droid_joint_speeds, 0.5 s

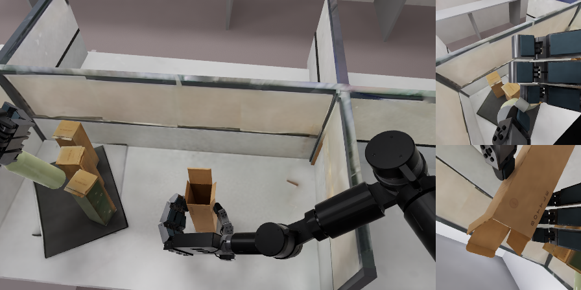R joints -13 86 -42 -86 -16 21 7, 423 17 147, 100 -3 6, -3 -99 -12, 53, tips -107 -57 137, -125 -131 135, -90 -138 135, -66 -156 128. L joints -145 -7 -65 80 -141 -111 -74, 413 453 417, 63 18 -76, 24 -97 -3, 0, tips -112 77 121, -89 86 111, -54 88 103, -34 108 97. Camera 1 -61 1032, 59 5 -81, 9 -100 0

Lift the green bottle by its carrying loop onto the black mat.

[0.00, 0.00, 0.00, 0.00, 0.00, 0.00, 0.00, 0.55, 0.000, 0.000, 0.000, 0.000, 0.000, 0.000, 0.000, 0.000, 0.000, 0.000, 0.000, 0.000, 0.39, 0.31, 0.64, 0.10, -0.17, 0.41, 0.85, 1.00, 0.000, 0.000, 0.000, 0.000, 0.000, 0.000, 0.000, 0.000, 0.000, 0.000, 0.000, 0.000]
